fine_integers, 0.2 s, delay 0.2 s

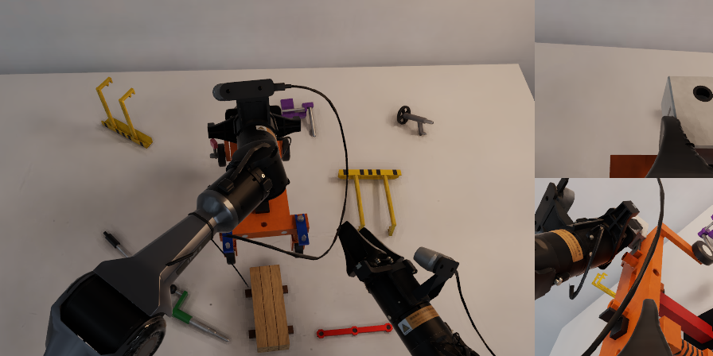R 317 -111 181, 91 42 -6, 21 -57 -79, 50. L 549 36 185, 87 6 -50, 7 -100 0, 36. Camera 15 26 813, 54 -2 -84, -3 -100 0
31655,-11136,18128,-17685,4394,-13348,5040,54851,3606,18470,-26835,-911,-15584,3592

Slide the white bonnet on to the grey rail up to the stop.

31659,-11138,18137,-17688,4398,-13352,5076,53570,3494,18471,-26834,-848,-15613,3352
